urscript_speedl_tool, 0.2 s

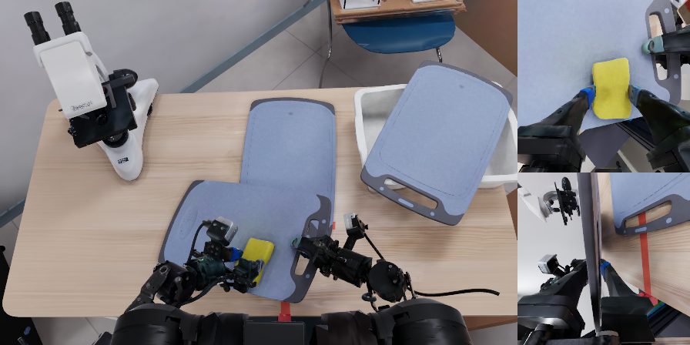R 29 853 215, -79 41 46, 39 91 -15, 7. L -67 863 187, 61 72 35, 77 -43 -46, 51. Camera 994, -5 91 40, 100 6 0

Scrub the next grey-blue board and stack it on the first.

speedl(in_tool([0.000, 0.000, 0.000, 0.00, 0.00, 0.00]), a=5) # right
rq_move(255) # right
speedl(in_tool([-0.021, -0.138, -0.012, 0.12, 0.01, -0.23]), a=5) # left
rq_move(228) # left
